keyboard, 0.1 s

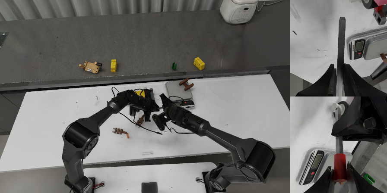R 94 756 416, -11 77 63, -55 -57 61, 16. L 48 806 432, 62 77 15, 4 -22 97, 8. Camera 933, -1 85 53, 100 2 0

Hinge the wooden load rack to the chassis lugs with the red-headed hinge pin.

R> x16 L> x8
